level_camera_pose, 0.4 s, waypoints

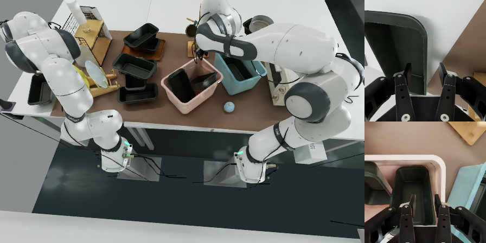R 121 688 707, -1 99 15, 77 -9 63, 36. L -843 862 719, -19 90 -39, 93 29 21, 49. Camera 951, 1 91 42, 100 -1 0
R530672427499599515577491563036 L289716430481590461593529521049

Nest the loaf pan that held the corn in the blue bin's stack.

R496672421496597526565483574036
